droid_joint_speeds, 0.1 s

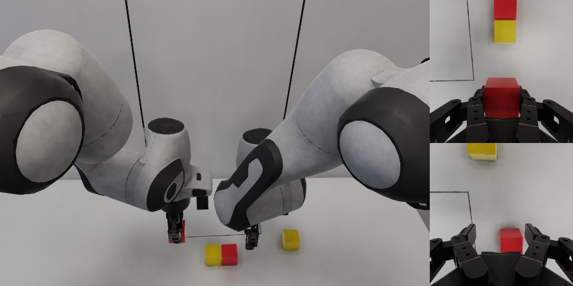R joints 41 17 -12 -142 9 158 67, 422 -88 85, 0 -1 -100, -100 3 0, 66. L joints -26 10 0 -146 -1 156 20, 410 95 124, 0 -1 -100, -100 0 0, 37. Camera -151 36 882, 76 -4 -65, -4 -100 2

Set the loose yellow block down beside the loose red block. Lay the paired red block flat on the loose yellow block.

[-0.29, -0.07, -0.03, -0.11, 0.08, 0.05, -0.38, 0.23, -0.19, 0.15, -0.08, 0.19, 0.04, -0.04, -0.30, 0.99]
